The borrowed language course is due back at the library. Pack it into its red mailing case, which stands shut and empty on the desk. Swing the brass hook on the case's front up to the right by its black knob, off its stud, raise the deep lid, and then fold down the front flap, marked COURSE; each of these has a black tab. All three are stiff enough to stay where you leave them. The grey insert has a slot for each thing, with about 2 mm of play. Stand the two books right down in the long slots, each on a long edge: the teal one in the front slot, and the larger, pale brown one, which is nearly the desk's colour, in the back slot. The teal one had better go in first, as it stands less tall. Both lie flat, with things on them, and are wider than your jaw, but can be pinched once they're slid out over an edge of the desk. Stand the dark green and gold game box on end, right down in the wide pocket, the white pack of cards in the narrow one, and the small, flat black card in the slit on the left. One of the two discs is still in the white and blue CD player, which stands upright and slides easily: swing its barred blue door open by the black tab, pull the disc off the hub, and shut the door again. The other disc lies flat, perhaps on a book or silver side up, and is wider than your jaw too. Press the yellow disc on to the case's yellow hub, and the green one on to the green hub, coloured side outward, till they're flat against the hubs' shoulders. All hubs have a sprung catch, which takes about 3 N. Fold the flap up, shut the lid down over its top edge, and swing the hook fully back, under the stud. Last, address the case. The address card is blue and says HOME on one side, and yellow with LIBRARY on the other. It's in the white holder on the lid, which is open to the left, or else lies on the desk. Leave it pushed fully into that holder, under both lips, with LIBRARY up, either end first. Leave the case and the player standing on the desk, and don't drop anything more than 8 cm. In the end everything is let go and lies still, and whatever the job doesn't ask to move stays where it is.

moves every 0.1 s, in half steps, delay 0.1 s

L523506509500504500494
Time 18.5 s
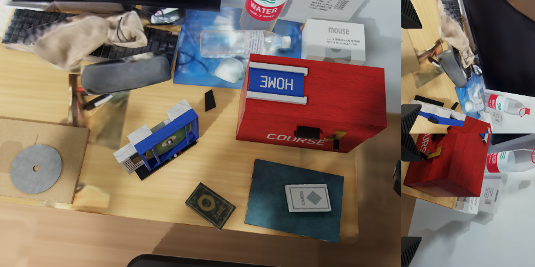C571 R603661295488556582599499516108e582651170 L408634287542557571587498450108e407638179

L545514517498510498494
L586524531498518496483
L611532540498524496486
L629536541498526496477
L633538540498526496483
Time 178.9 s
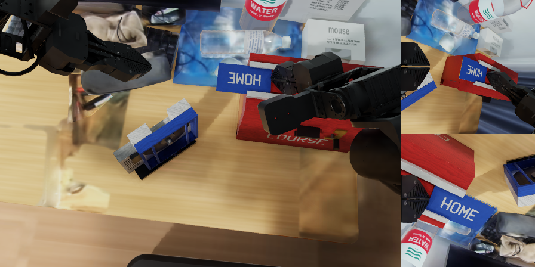C571 R537659333479584550467445577000e612630241 L475643328570571511516500401002e388609251

R494502500
hold
hold
R494486494502500502500
R487468491506500502500
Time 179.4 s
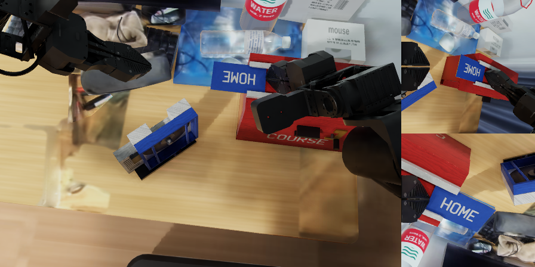C571 R536658333478584550467445577000e610632241 L475643328570571511516500401002e388609251

R463476476522506507500
R440492463539510512500
R419510445545512515500
R417508447551516519500
R425510450547514517514
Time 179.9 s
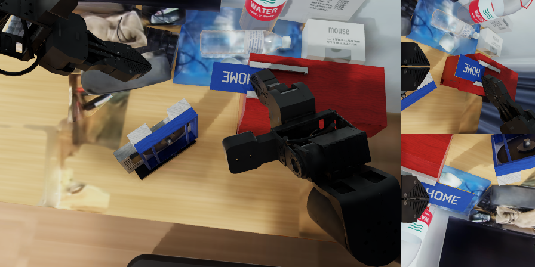C571 R523652327479555581483416552000e604641232 L475643328570571511516500401002e388609251

R441512457543514514506
R468520472541514512508
R485538477537514508505
R503540484534514504515
R505538486534514504512
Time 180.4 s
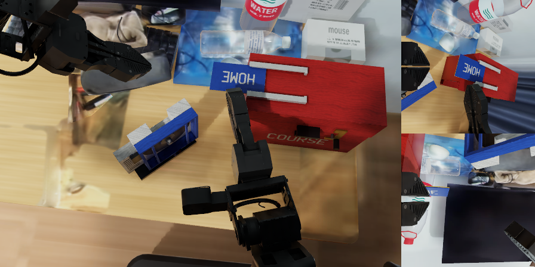C571 R515654321487516598496401515012e591654217 L475643328570571511516500401002e388609251

R510532491528512504514
R506528492520508503509
R508512498510504501505
R504506500
R504496502
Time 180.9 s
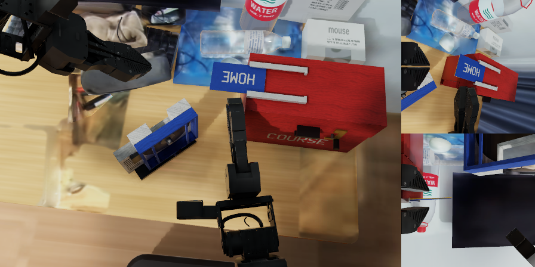C571 R517659320493500600499400500025e585657211 L475643328570571511516500401002e388609251

R502496502
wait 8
R503500520500506500495
R504500540500510500495
R505500546500510500492
R507502544500510500494
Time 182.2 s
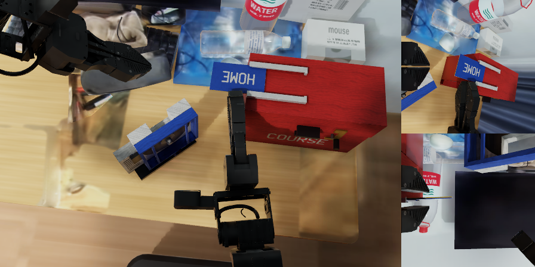C571 R517659326498500600499400500020e582657213 L475643328570571511516500401002e388609251

R504502526500506500480
R501500510500502500482
R502502502500500500490
hold
hold
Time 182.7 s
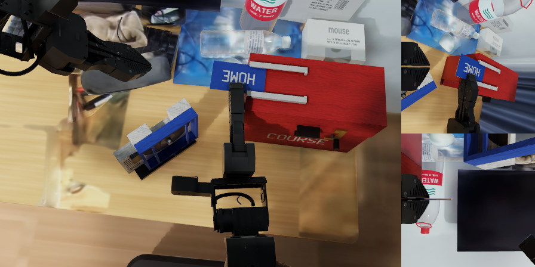C571 R518659329500499600499400499003e578657215 L475643328570571511516500401002e388609251

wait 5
R480500501
R460500504
R444498503498492502498
R442494499498488502498
R460484496484488507498
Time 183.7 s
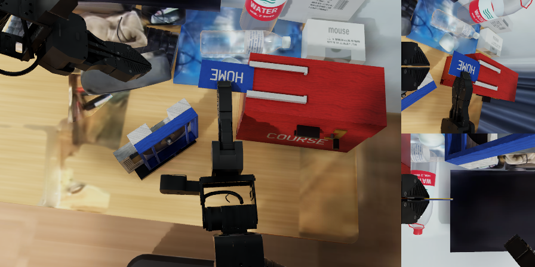C571 R510659330497500600500400500003e576657218 L475643328570571511516500401002e388609251

R472476494473486514498
R492456492463486520498
R504460492451486523498e543478554
R510448495451486525498e538472566
R510446497451486523498
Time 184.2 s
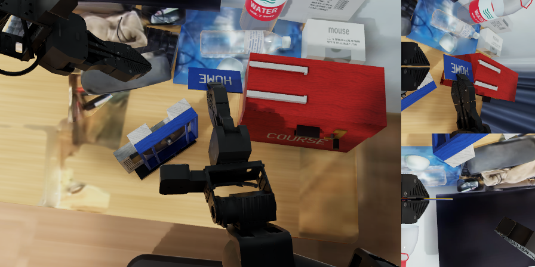C571 R507656327480541589513411544003e581653227 L475643328570571511516500401002e388609251

R514448499449488523498
R514452501449488525498
R514454503449490525498 L512494497500506492506
R516458501447490525498 L524490493501512482506
R512458501447490525498 L533484488500520472512
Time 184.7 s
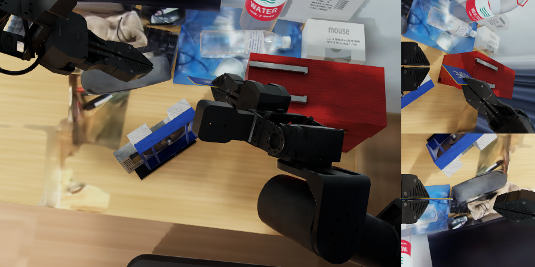C571 R508649324458574553520451585003e585644243 L478642328575566508511500401004e390611251

R514462501447490523498 L539480484500526466511
R510466499453492521498e511444557 L539480486498524464515
R510472497459492516498e519446549 L537482486498522466510
R508478496471492512498 L528486492501516476510
R502484496479496509498 L520490495499512482506
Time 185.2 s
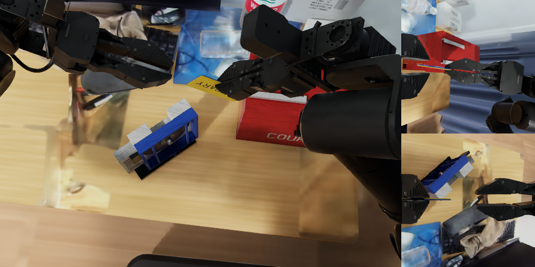C571 R510643321441579514515494599003e587634255 L488637323590542490489500401023e394618254

R496494496488498505498 L510494497499506490500e516520507
R498496502e508488508
Re510490505
hold
hold
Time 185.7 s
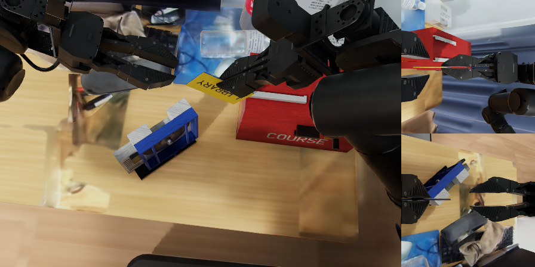C571 R510642320439579509514500599003e588631257 L489636323592538488487500401026e397622255

hold
L516508497
L534514492500502500500
L547522489498504498495
L553524489498502498495
L544522495500500500491
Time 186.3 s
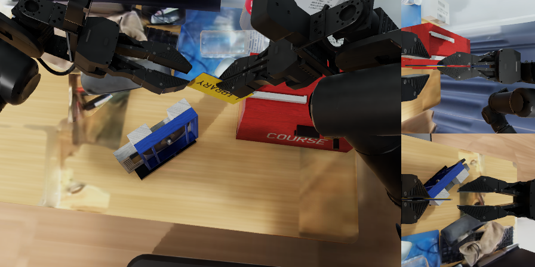C571 R510642320439579509514500599003e588631257 L498639322592537486486500401023e400624256

L532516496500500502494
L518508499500500500480
L506502498502500500482
L500502500500500500490
hold
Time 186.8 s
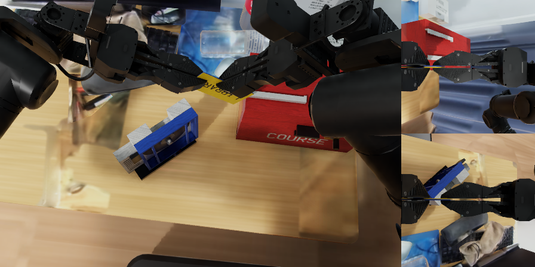C571 R510643320439579509514500599003e588631257 L502641321592538486485500401003e402626257

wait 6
R500500500500500500514
R500500500500500500514
R500500500500500500511
hold
hold
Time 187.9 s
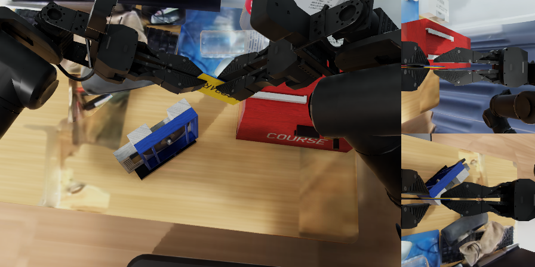C571 R510643320439579509514499599015e589630257 L502642321592537486485499401003e402626257

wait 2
R512484499
R524468497
R548460493
R562462490500502502500e566466494
R587474487500508502506e585474473 L498502506492496498498
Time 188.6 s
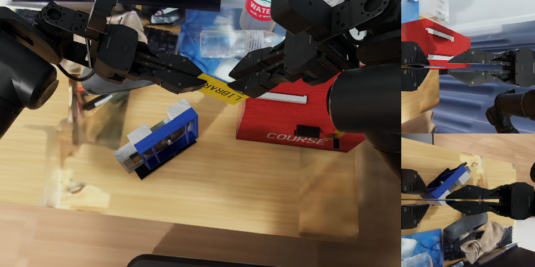C571 R517636318438578508514501599015e595628255 L502642321592537486485499401003e402626257

R611482483502512500506 L497506510484494497498
R615490477500514502509 L495512516466488496498
R615494475500512502507 L493518520450484495498
R599496480500510502507e572488436 L489520525444484493498
R585496483500510502505e567482440 L489518525439482492498
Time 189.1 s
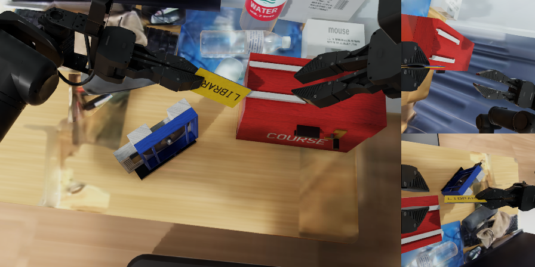C571 R545632313438577515524500597025e613625245 L500645324595528484495465407003e405628259

R565494488500508500500 L489518525439482492498
R546498491 L490518527439482492498e531518512
R520502493 L490518527439482492498e533518512
R508504498e521484487 L490516527437480490498
R500504498e521478489 L488520527437480492498
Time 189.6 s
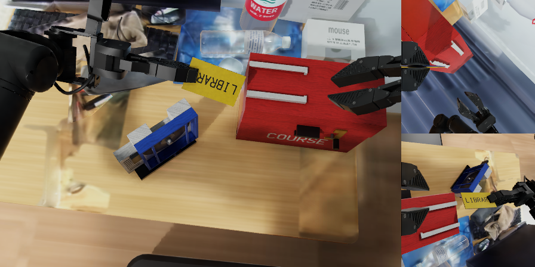C571 R554631311438576517527500596028e621623237 L498650330599512488503419442003e412631262

R506500500 L488518527439482490498
L490516527441482489498
L492518527443482491498
Re514484493 L497516518453488493498
Re516482491 L505516510462492494498
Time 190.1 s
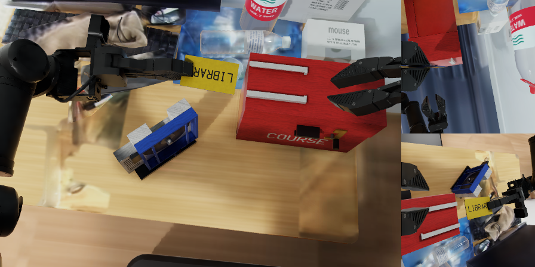C571 R554632311438576517527500596028e624620236 L496656335600501499501400491003e418633265

R504500500 L518516505480494497498
L526516502494496498498
L518510499e498498500
L504502500e490492503
L496512498
